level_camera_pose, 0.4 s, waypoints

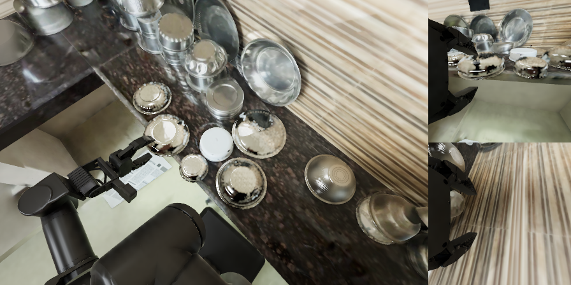R 658 443 -77, 45 24 86, 89 -3 -46, 103. L -241 680 249, 57 50 65, -33 86 -38, 92. Camera 698, 0 93 36, 100 0 0
R665611231545524586589497454103 L440670312557550565467586462092

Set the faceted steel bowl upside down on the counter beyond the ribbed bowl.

L444669317563525573484597481091
